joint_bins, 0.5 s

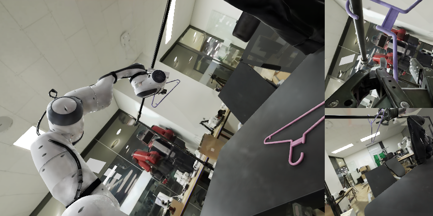R joints -20 15 23 -99 113 119 126, 761 181 640, 56 80 20, 37 -2 -93, 42. Camera -53 -562 327, 68 71 19, 48 -23 -85

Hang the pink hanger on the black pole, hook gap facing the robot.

119 115 120 107 128 109 127 120
